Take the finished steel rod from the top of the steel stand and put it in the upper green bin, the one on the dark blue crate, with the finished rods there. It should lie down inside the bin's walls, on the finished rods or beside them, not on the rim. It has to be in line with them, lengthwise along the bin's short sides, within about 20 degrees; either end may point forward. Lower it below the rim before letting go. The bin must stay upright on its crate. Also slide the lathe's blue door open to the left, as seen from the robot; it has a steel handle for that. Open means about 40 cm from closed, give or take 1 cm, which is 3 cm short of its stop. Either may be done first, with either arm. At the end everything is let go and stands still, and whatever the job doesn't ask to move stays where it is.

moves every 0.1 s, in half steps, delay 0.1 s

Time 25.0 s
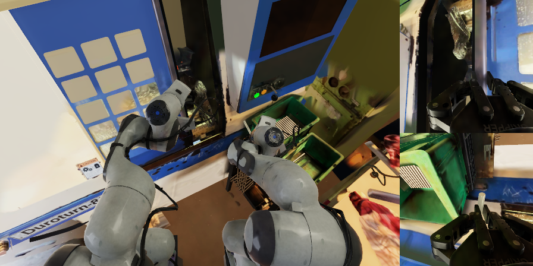C556 R560729400502584555408523467012e546621269 L473670413507566575401514497024e447623251

R554414495487496494490 L357502433497490505490
R559424498485498492490 L359502437497490505490
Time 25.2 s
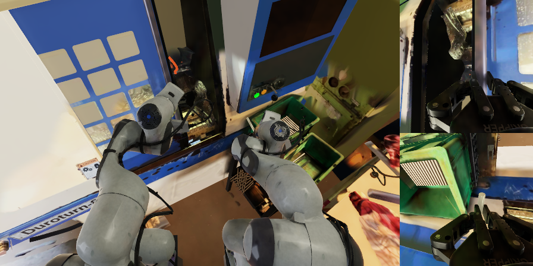C556 R564721401502585553409523466012e545621264 L466670409507565575401514497024e445625247

R570438506485498492490 L359502435497492505490
R577452513483498493490 L359502435497492505490
